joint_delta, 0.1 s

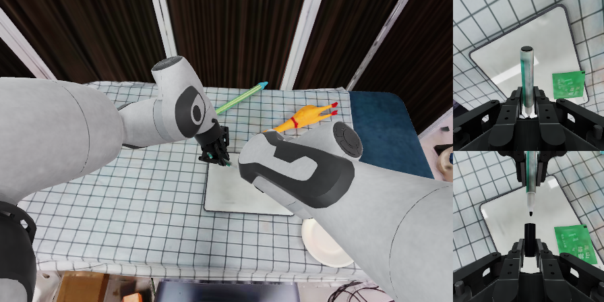R joints 18 1 -1 -145 49 156 -135, 476 -78 143, 17 38 -91, 91 -42 0, 15. L joints 3 19 -21 -119 -21 130 -111, 525 23 142, -17 -35 -92, 90 -43 0, 14. Camera 183 -8 792, 49 3 -87, 6 -100 0

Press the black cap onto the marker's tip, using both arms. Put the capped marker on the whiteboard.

R502507504509498502509485 L500500500500500500500486
